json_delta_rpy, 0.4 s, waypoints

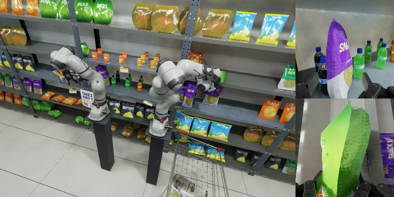R 362 -705 828, 93 -37 -7, -6 3 -100, 64. L 378 626 568, 84 -53 -14, -53 -85 0, 83. Camera -1075 -414 1415, 81 18 -56, 26 -96 6

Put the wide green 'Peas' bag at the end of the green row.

{"right": {"position": {"x": -104.9, "y": 67.5, "z": 73.0}, "rotation": {"roll": 19.8, "pitch": 11.3, "yaw": 18.6}, "grip": 0.71}, "left": {"position": {"x": 0.0, "y": 0.1, "z": -0.1}, "rotation": {"roll": 0.0, "pitch": 0.0, "yaw": 0.1}, "grip": 0.95}}
